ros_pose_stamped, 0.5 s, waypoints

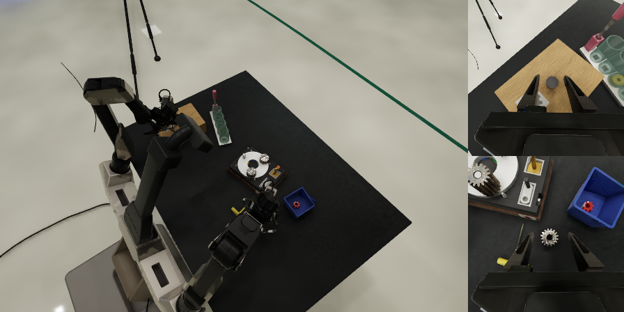R 375 -215 66, 61 31 -73, 45 -89 0, 69. L 282 389 119, 61 55 -57, 67 -74 0, 51. Camera 47 -473 1038, 30 46 -84, 83 -56 -1
right_pose: {position: {x: 0.3746, y: -0.2150, z: 0.0658}, orientation: {x: -0.904, y: -0.216, z: -0.358, w: 0.086}}
right_gripper: {position: 0.0694}
left_pose: {position: {x: 0.2825, y: 0.3887, z: 0.1191}, orientation: {x: -0.826, y: -0.319, z: -0.434, w: 0.168}}
left_gripper: {position: 0.0512}

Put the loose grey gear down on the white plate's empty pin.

right_pose: {position: {x: 0.3718, y: -0.2165, z: 0.0222}, orientation: {x: -0.904, y: -0.213, z: -0.362, w: 0.084}}
right_gripper: {position: 0.0697}
left_pose: {position: {x: 0.2826, y: 0.3885, z: 0.1192}, orientation: {x: -0.825, y: -0.320, z: -0.434, w: 0.168}}
left_gripper: {position: 0.0515}
